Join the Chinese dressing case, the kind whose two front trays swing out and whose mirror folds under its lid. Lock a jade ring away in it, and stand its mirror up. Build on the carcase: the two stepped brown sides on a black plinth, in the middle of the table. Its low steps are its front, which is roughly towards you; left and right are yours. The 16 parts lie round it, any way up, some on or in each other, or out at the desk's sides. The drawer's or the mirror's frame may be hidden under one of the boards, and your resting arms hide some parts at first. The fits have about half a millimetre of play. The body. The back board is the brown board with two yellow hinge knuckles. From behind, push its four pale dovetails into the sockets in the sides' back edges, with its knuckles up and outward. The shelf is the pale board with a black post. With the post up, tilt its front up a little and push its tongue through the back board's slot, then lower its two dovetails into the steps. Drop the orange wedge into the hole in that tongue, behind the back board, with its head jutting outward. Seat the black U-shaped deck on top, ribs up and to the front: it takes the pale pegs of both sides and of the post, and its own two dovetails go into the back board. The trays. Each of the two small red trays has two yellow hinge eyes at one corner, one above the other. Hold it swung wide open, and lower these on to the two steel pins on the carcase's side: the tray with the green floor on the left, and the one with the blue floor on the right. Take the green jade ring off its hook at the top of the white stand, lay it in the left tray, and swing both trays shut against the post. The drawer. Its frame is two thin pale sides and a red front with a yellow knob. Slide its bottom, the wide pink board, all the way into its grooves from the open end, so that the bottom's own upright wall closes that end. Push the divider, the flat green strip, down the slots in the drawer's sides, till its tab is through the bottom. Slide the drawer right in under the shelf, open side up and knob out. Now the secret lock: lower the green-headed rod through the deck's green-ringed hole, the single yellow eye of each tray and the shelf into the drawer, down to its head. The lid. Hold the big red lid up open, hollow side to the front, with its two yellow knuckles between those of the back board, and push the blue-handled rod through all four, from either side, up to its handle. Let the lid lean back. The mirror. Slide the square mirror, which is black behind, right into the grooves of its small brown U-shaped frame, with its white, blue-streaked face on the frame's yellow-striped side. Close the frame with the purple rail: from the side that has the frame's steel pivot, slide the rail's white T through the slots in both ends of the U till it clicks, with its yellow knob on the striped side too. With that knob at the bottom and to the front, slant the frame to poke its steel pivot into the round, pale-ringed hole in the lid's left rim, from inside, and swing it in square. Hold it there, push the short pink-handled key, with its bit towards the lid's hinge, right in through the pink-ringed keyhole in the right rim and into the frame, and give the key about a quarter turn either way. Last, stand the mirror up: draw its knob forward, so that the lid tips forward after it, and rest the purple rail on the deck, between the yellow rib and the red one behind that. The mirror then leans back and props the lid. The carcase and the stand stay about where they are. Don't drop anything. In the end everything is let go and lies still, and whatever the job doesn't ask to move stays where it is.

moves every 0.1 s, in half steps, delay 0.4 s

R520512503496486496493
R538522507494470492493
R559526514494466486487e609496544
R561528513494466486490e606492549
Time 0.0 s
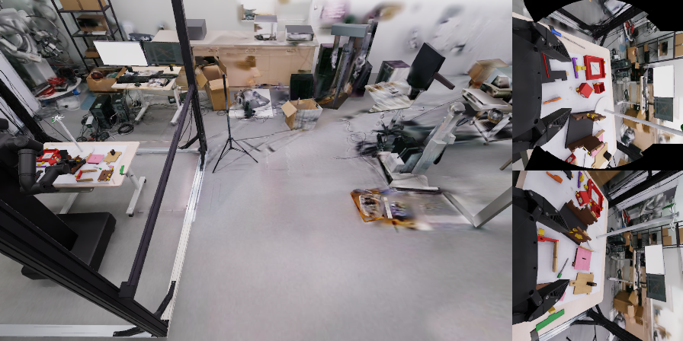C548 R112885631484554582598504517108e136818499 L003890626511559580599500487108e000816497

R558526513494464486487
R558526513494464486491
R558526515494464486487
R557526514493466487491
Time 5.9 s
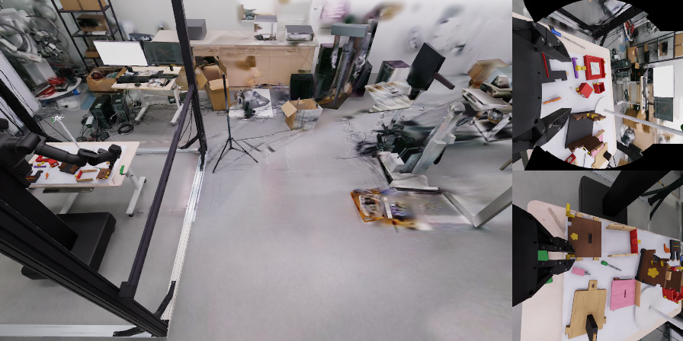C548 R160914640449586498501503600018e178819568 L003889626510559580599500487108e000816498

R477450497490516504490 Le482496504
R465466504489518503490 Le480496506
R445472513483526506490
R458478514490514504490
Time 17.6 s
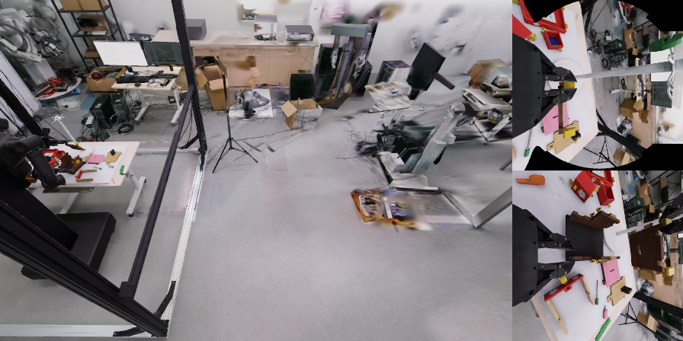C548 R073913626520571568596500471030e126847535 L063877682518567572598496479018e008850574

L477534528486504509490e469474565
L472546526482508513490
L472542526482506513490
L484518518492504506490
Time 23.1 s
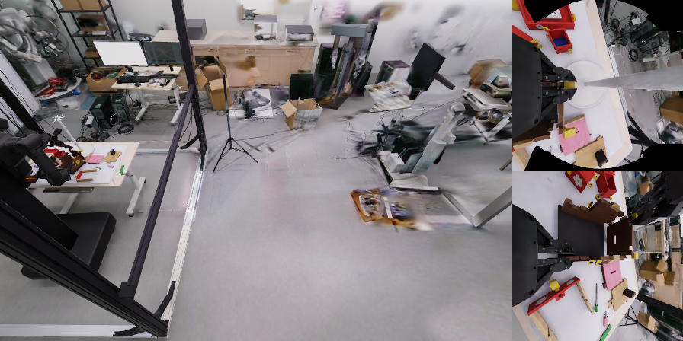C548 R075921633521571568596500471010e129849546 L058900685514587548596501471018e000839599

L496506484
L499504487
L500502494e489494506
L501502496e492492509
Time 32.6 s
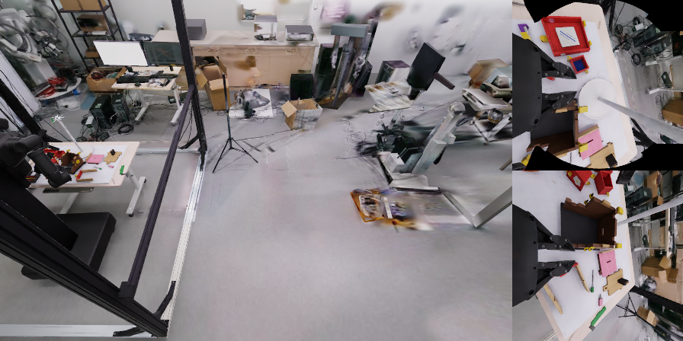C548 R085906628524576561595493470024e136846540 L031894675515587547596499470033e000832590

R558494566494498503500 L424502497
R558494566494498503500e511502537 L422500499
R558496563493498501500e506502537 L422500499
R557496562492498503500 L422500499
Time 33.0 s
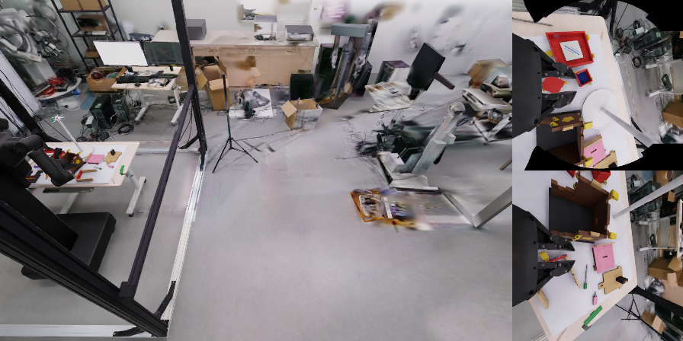C548 R097906639521581555596494473024e141846545 L015894675515587547595499470033e000827585

R555496563492498503505 L452500497
R561496566493498501505 L482500499
R558496563493498501500
R558496563493498501500
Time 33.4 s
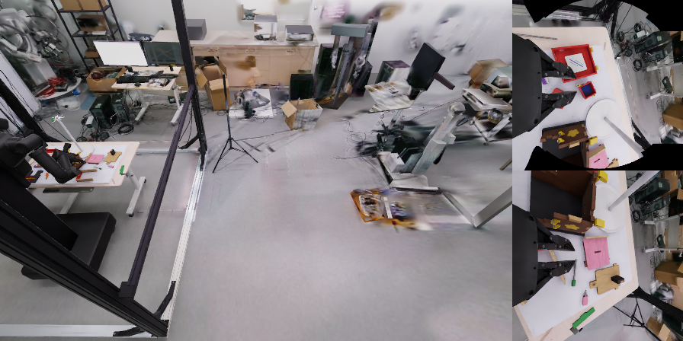C548 R105907648517585550597495476024e144846552 L002894674515587547595499470033e000823582

R557496565492498503500
R558494563492498503500e510488561
R558494563492498503500e510486561
R555496563493498504500
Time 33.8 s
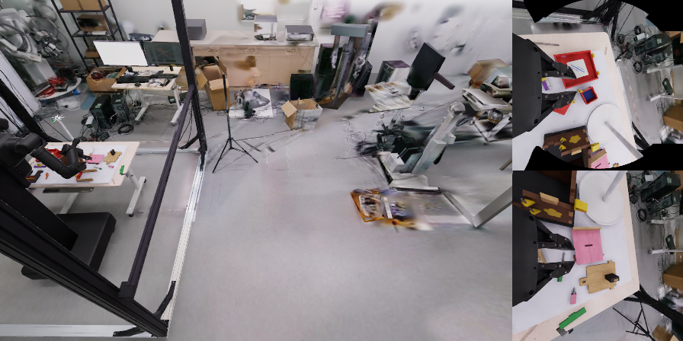C548 R115908659514589544598495479029e148844563 L000894675514587547596500471033e000821581

R555494563494498503500
R557494562492498503500
R555494561492496503500
R551492556493496501500
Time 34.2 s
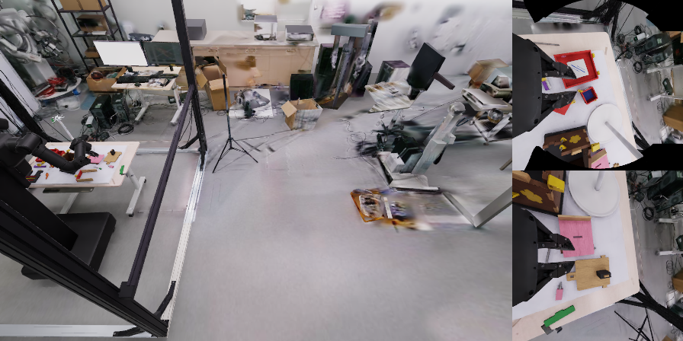C548 R126909671509592537598497483029e151840577 L000894674514587547596500471033e000821581

R533494538
R526494531496500501500
R523498528494498503500
R528494531
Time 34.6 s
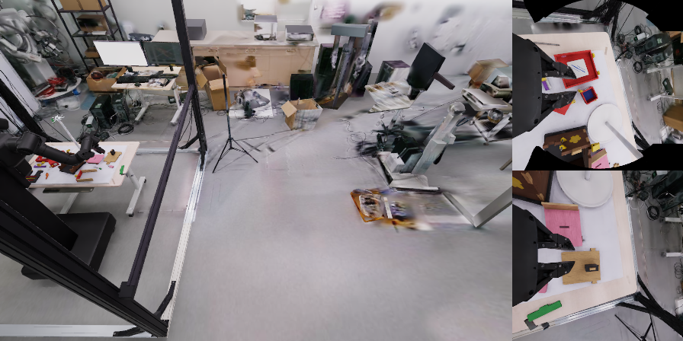C548 R136909682506595532599499485029e154835589 L000894674514587547596500471033e000821581

R523494525497498500500
R517498517
R514496517
R513496516497500500500
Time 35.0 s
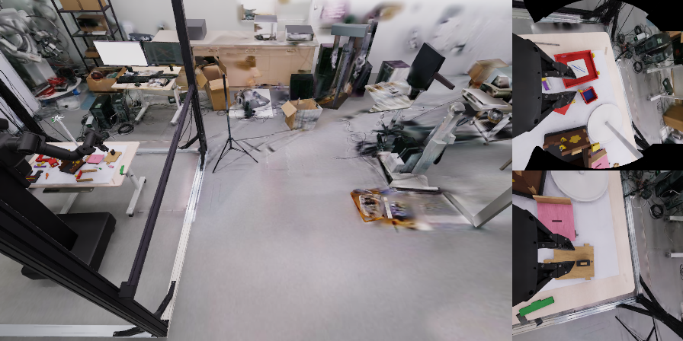C548 R140909686504595530599500486029e154831595 L000894674514587547596500471033e000821581

R511496514e506478523
R513494516499498499500
R513498513
R509498508
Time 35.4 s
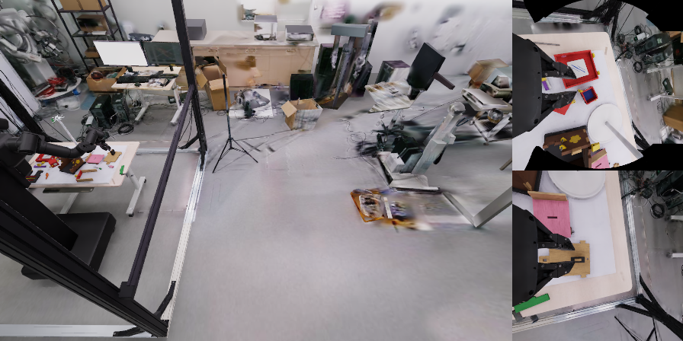C548 R142909689504596527599500487029e154827600 L000894674514587547596500471033e000821581

R503496503
hold
R503498503
hold
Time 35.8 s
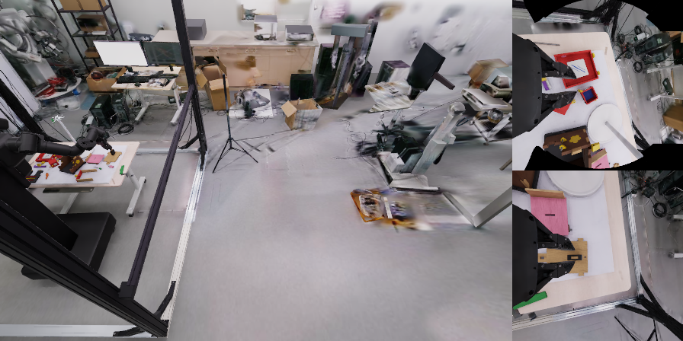C548 R144909691504596526599499488029e155825602 L000894674514587547596500471033e000821581

hold
hold
hold
hold
hold
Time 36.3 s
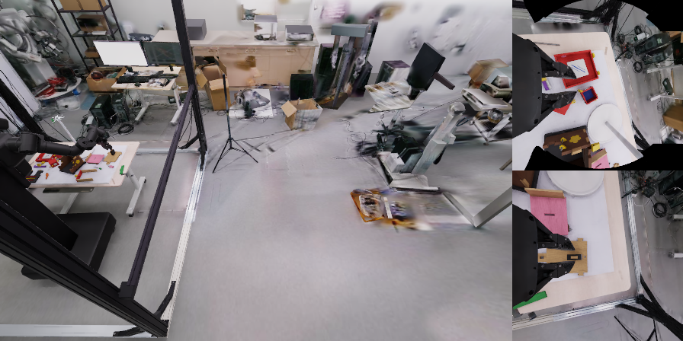C548 R144909691504596527599499488029e155824603 L000894674514587547596500471033e000821581

hold
R500518503499500501500
R500534506
R497538506499498501500
R494520503
R499514504
R499516507
R496520504
R497512503
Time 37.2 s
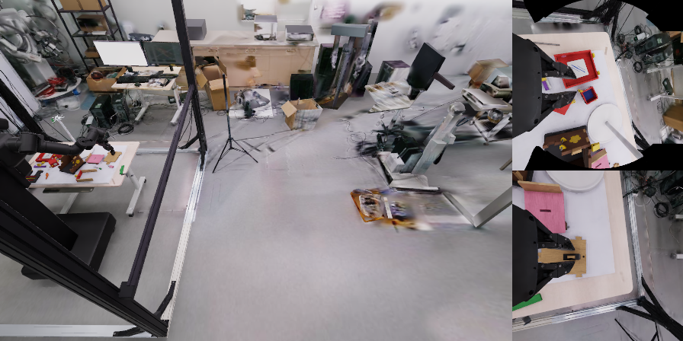C548 R145915692503597526599500489029e153824605 L000894674514587547596500471033e000821581

R497510503
R499512504
R496516504
R496514504
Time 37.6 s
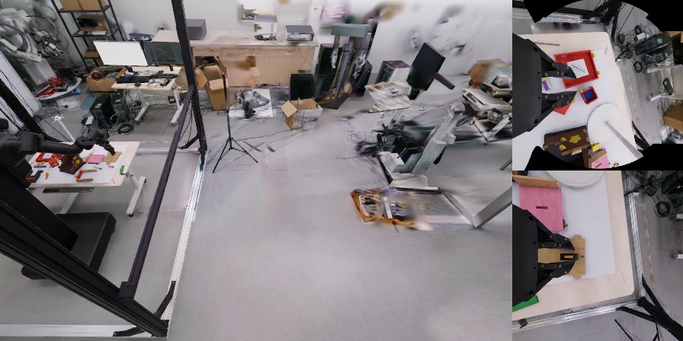C548 R145918693503597526599500489029e152823606 L000894674514587547596500471033e000821581

R497508503500500500471
R497502503500500500471
R499500501501500501480
R497500500501500501483
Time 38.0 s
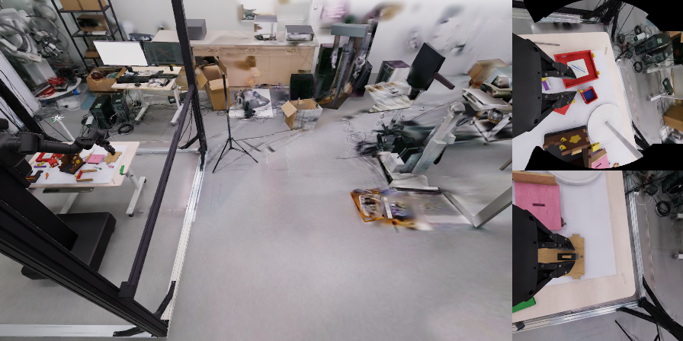C548 R145921693503597526599500489029e151823607 L000894674514587547596500471033e000821581

R497500500500500500483
R499500501500500500483
hold
hold
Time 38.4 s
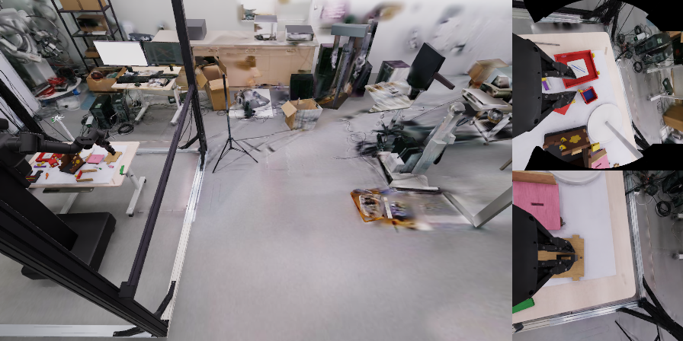C548 R145921693502597526599500489018e150823607 L000894674514587547596500471033e000821581

hold
hold
R496472499 L520500500501516499500
R496444496501498501490 L538500498503530494500
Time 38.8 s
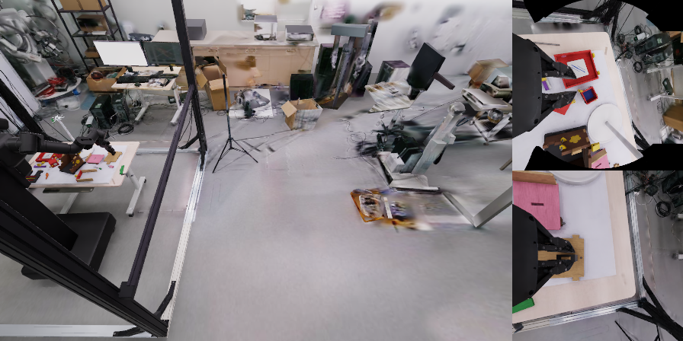C548 R145921693503597526599500489018e151823607 L000894674514587547596500471033e000821581

R486444480504484504490 L542498500504534496500
R480460460506472506490 L541498501504534496500
R470474442504464504490 L547496501503536494500
R470474439506462503490 L544496501504536496500
R467474436506460506490 L544496501504536496500
R472476435504462504490 L542498500504534496500
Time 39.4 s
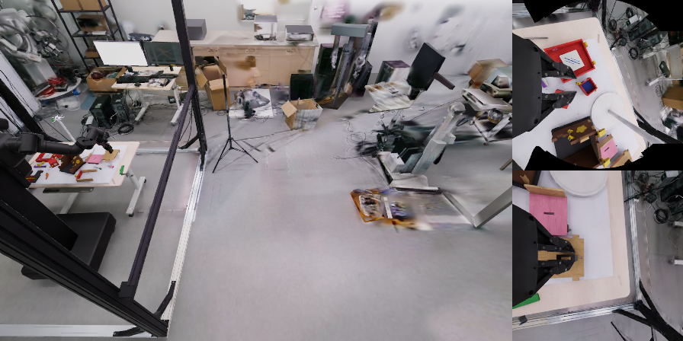C548 R140910688496596528600503503018e159823600 L010894674531585542584496446033e000818583

R474476438506462503490 L542500503504534496500
R470476439507462504490 L542500500503534494500
R470476436507462504490 L544500501503534494500
R469476435506462503490 L547500501504534493500
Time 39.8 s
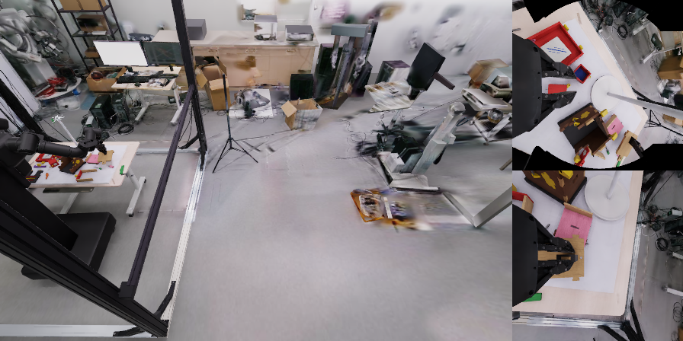C548 R134905678485594529596507527018e169820591 L019893673543583536569495428033e000816587

R469476435504462504490 L547500501506536494500
R469476438504460504490 L547500501504536496500
R470476436506462503490 L548498503503534494495
R467474436506462506490 L547498504503534494495
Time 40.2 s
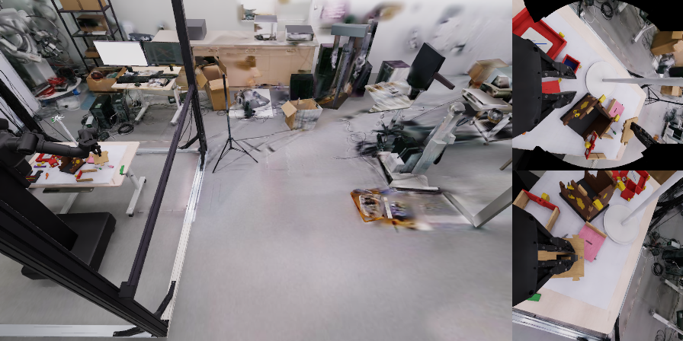C548 R127899665472592528583508555018e180811582 L028893673556579524546494411033e000815592

R467474434506462506490 L545500503504534496500
R470476436506462503490 L545500503506534494500e538516530
R469476435504462504490 L545500503504536493500e543518531
R467476436506462506490 L545500503503534494500
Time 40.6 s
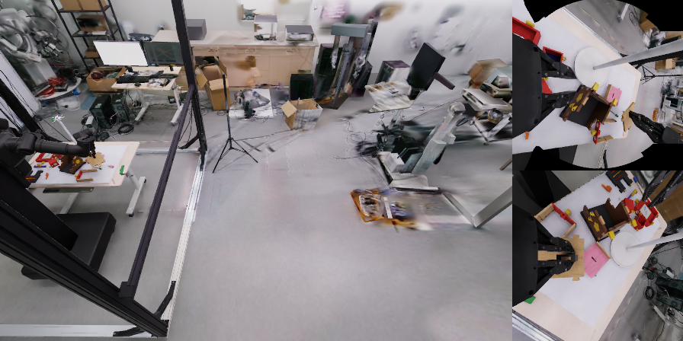C548 R120893653461589523564508576018e186801577 L038893672564577510521495402030e000816598

R470476436506462506490 L545500506503534494500
R467476434503462506490 L547498504504534493500
R469478438504464504490 L545500503506534494500
R466478441507462504490 L545500503504534496500
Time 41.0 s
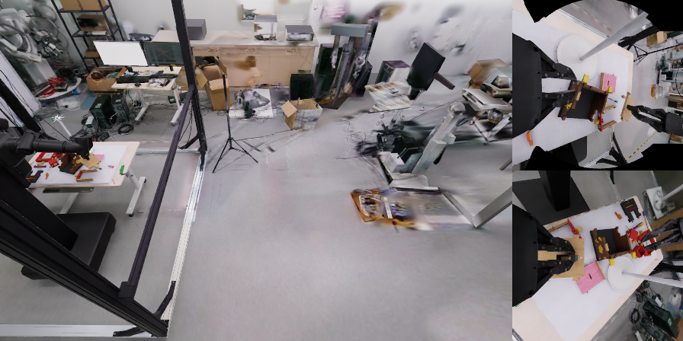C548 R114888643454587517543506590018e189793573 L046893671567574496498496400029e000818603

R467484442507462504490 L528500506503520497500
R467488445506464503490 L510500507
R467494448506464503490 L497502503
R464494451508462503490
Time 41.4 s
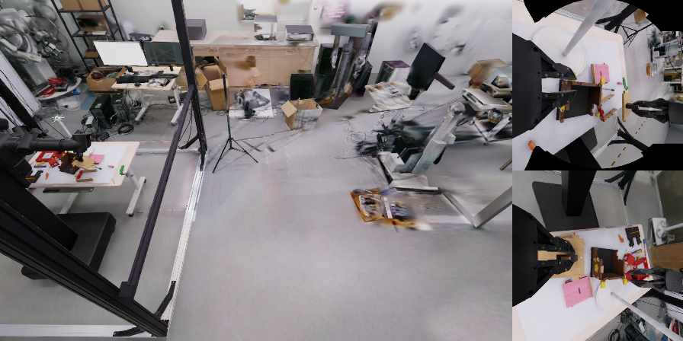C548 R107883630447585506517503599018e191787571 L055893671568571480472499404029e000819610

R465500453508462503490
R462502456508464503490
R463506458508464503490
R462504456508462503490
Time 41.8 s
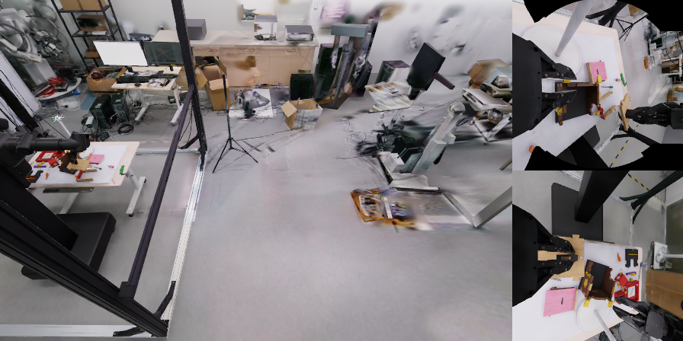C548 R101882619446584496486496599018e191786570 L056893671568570479470500405029e000819612

R463504458510464501490
R462504459510464501490
R462502459508462503490e486546500
R460502461508464503490
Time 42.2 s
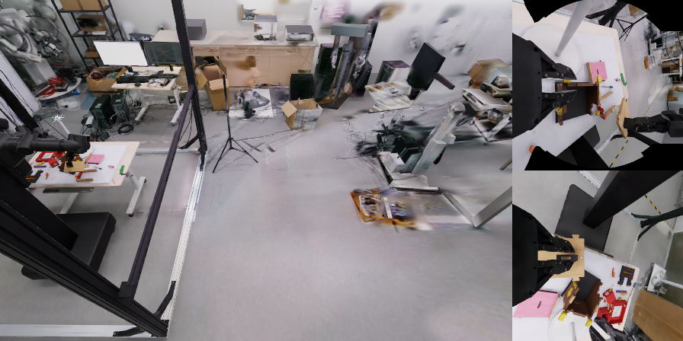C548 R095883612448585488462490592018e190791570 L056893671568571479470500405029e000819612

R463502463508464503490
R463502461508464503490
R457504469510464501490
R455508478508466500490
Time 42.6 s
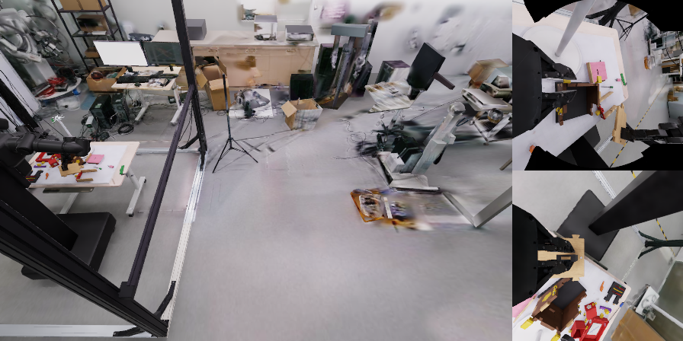C548 R088884603453586479436484576018e188800571 L056893671568571479470500405029e000819613

R442510496507468496490
R435514512506470491490
R427512529503476492490
R431514538501482490490
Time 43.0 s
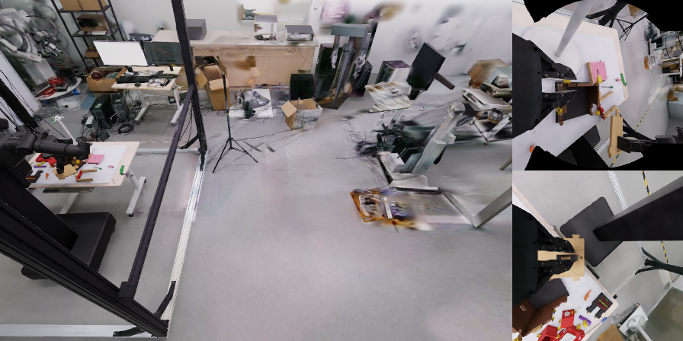C548 R081886597459588474421481558018e182810575 L056893671568571479470500405029e000819613

R438512540503486489490
R441514540501486487490
R438514543501486487490
R442514544500486489490
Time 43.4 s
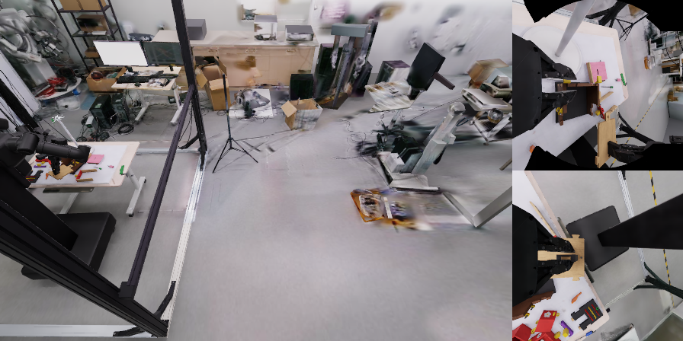C548 R069889601472591469410487542018e167825585 L056893671568571479470500405029e000819613

R458510531501490493490e445492558
R475514528501496496490e470480547
R489520528
R492520525500498497490
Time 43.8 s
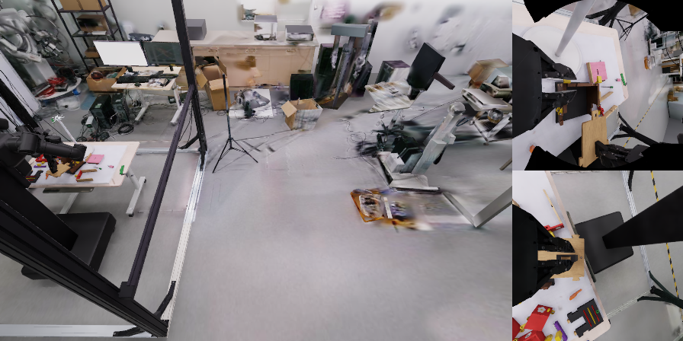C548 R059893609485593467406496533018e152831596 L056893671568571479470500405029e000819613

R492516517
R492510514e490484524
R493508513e494480525
R496508516
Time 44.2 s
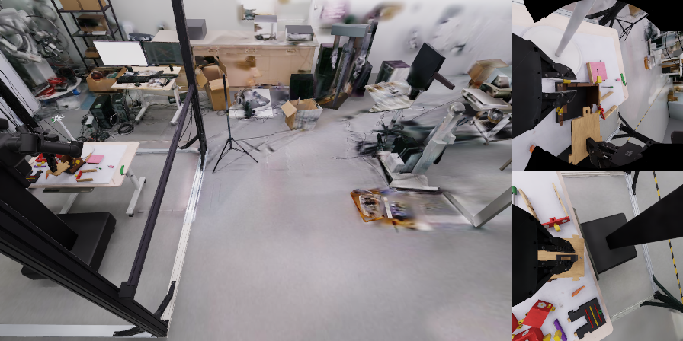C548 R056897614488594467405499531018e145829604 L056893671568571479470500405029e000819613

R496510513501498499490
R493508510
R493506510
R494502506e496488513
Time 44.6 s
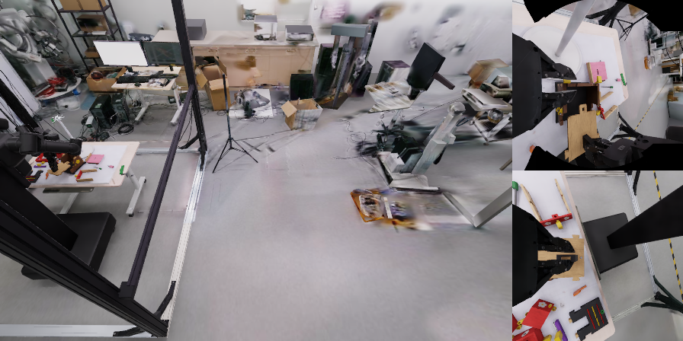C548 R055899617489594467405499530018e143828607 L056893671568571479470500405029e000819613

R496500501e499488513
hold
hold
hold
